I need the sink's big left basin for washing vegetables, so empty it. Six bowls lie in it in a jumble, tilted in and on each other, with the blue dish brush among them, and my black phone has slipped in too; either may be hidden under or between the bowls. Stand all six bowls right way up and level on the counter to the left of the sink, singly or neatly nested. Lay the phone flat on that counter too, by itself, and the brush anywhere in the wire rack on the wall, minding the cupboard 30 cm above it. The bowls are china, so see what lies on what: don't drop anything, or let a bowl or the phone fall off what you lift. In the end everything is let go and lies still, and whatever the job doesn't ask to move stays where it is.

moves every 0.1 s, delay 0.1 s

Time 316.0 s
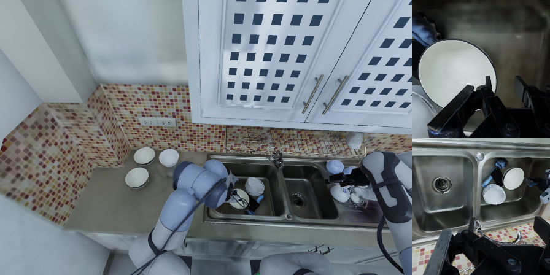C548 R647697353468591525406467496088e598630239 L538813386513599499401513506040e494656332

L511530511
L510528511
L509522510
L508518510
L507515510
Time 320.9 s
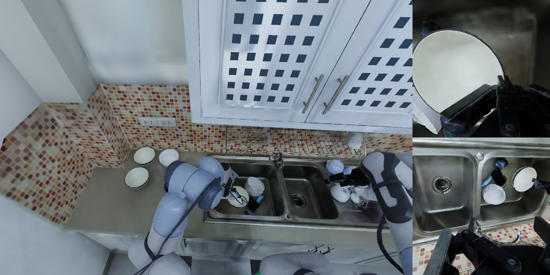C548 R647697353468591525406467496088e598630239 L536798385514599497402514512004e488646326

L503495501
L502501501
L501505501
L501505502
L502505503
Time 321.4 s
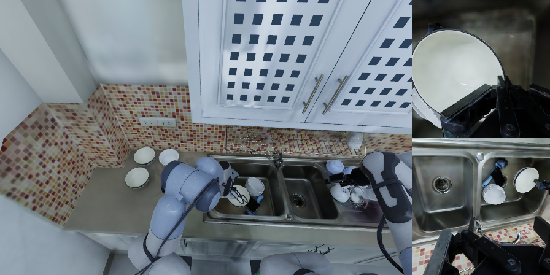C548 R647697353468591525406467496088e598630239 L536795384515599498402515512004e487643324

L502504503
L502504503
L502504503
L502504503
L502503503
L503502504
L503501504
L503500504
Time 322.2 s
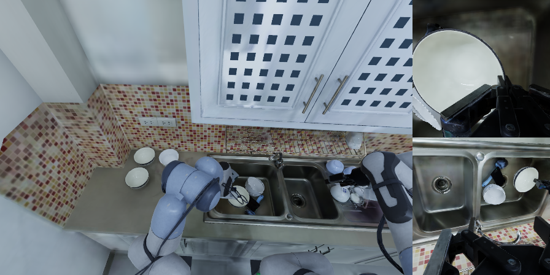C548 R647697353468591525406467496088e598630239 L536796384515599497402515512004e487644325

L502500502
hold
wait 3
L491483497500502500497
L481467495500504500497
L465447494500507500497
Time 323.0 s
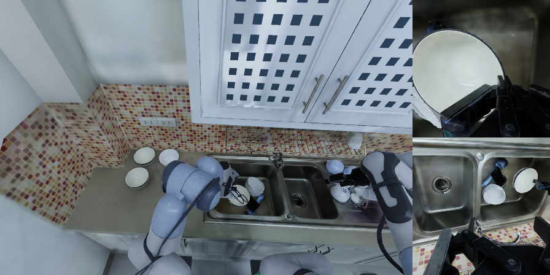C548 R647697353468591525406467496088e598630239 L537796386515599498402516512004e486643324

L451429489499508500497
L437422486499509500497
L428421484499510500497
L421429484499510500497
L418438486499510501497
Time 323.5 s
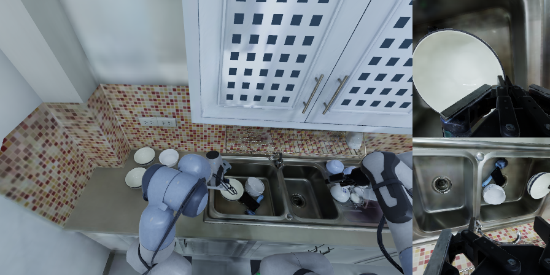C548 R647697353468591525406467496088e598630239 L521775389517598497404518521004e474633314

L416449490499510501497
L415457494499510501497
L414466498499510501497
L413472501499510501497
L413479504499510501497
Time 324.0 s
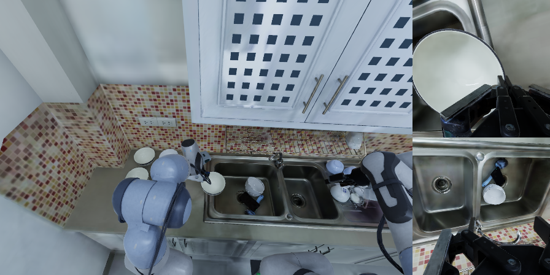C548 R647697353468591525406467496088e598630239 L491759393519598495407519532004e462625302

L415483508499510501496
L416488512498511501497
L417492515498511501496
L416500519497511501497
L416507522496510502497
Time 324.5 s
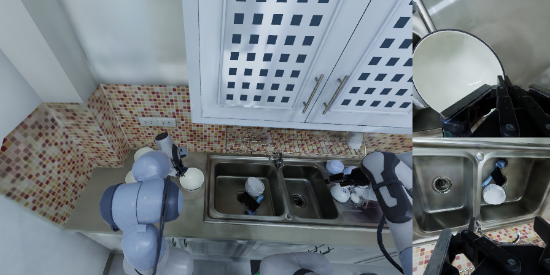C548 R647697353468591525406467496088e598630239 L459753399519598495412520544004e456626303

L420514523495510502496
L424518523495509502497
L434519521495509501496
L442519519496508501496
L452517515496507500496
